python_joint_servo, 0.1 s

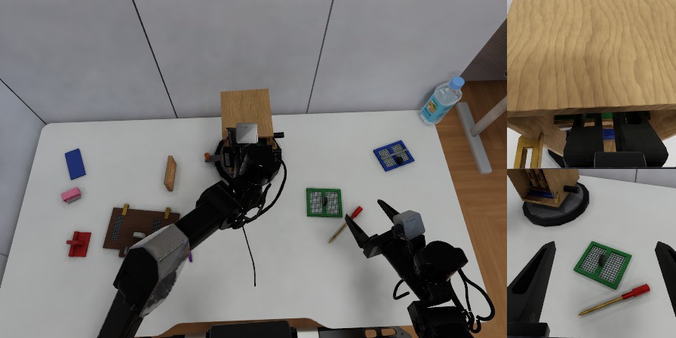R joints 1 66 -21 -30 23 0, 285 -259 178, 88 39 -26, 38 -92 -10, 83. L joints -47 132 -115 6 43 -17, 486 -13 181, 94 -1 -34, -1 -100 0, 12. Camera 72 -12 879, 42 -1 -91, -5 -100 -1
right.servo_j([0.021, 1.155, -0.369, -0.530, 0.399, -0.001])
right.gripper.move(0.083)
left.servo_j([-0.815, 2.301, -1.999, 0.102, 0.752, -0.302])
left.gripper.move(0.012)

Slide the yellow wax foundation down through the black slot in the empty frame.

left.servo_j([-0.809, 2.310, -2.017, 0.111, 0.743, -0.299])
left.gripper.move(0.000)
